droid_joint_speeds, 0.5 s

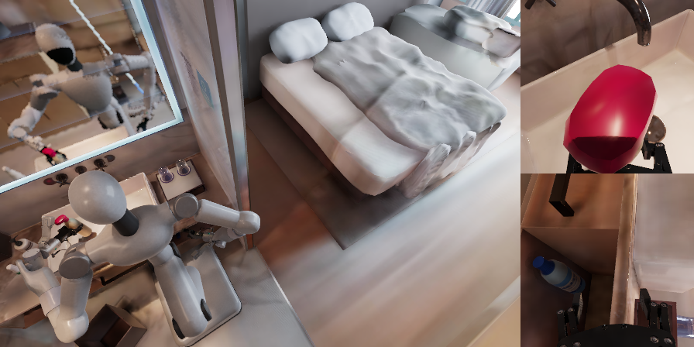R joints -48 44 -32 -90 -80 2 -45, 112 -142 227, 69 67 -29, 23 17 96, 70. L joints 33 36 -37 -120 -22 34 -52, 360 338 453, 71 -46 -54, -54 -84 0, 55. Camera -590 -248 1730, 47 -29 -84, -52 -85 0

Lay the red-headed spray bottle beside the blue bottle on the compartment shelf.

[-0.16, 0.41, 0.28, -0.54, 0.81, -0.58, -0.02, 0.00, -0.14, -0.04, 0.10, 0.06, -0.27, 0.20, -0.11, 0.79]
